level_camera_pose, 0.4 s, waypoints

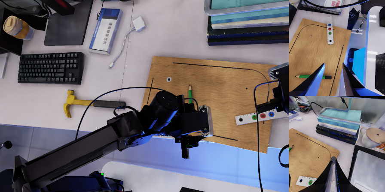R 48 710 204, -20 56 80, 97 0 24, 4. L -159 737 100, 57 82 3, 4 1 -100, 46. Camera 830, -41 88 25, 91 42 0
R512678301480556580597500524004 L460684275557582503504501400046

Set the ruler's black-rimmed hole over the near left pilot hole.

R531675316501556583600500498000 L482689281542591501501501400046
